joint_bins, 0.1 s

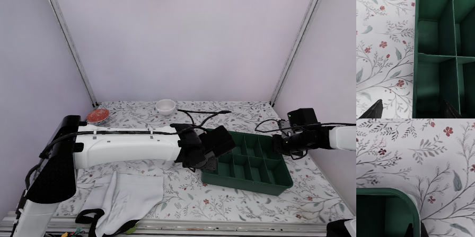R joints 6 84 41 -17 1 14, 337 -383 62, 53 1 -85, -17 -98 -12, 7. L joints -69 129 109 -48 -26 -57, 253 -63 101, 54 -17 -82, -15 -98 10, 66. Camera -91 5 579, 77 3 -64, 2 -100 -2

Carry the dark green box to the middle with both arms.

128 128 128 128 128 128 0 128 130 128 130 128 129 175
